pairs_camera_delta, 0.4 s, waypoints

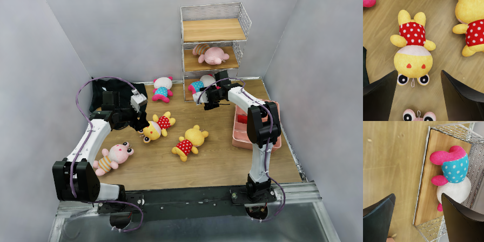R 145 -124 1063, -53 10 84, -25 -97 -4, 68. L -178 -9 903, 67 -10 74, 61 64 -47, 63. Camera 935, -3 -56 -83

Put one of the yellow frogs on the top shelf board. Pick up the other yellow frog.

R: position x=+4 y=+109 z=-61 rotation rx=-30.9 ry=-15.4 rz=-0.9 grip=-6 | L: position x=-76 y=+40 z=+96 rotation rx=-5.3 ry=+2.8 rz=+29.0 grip=-7
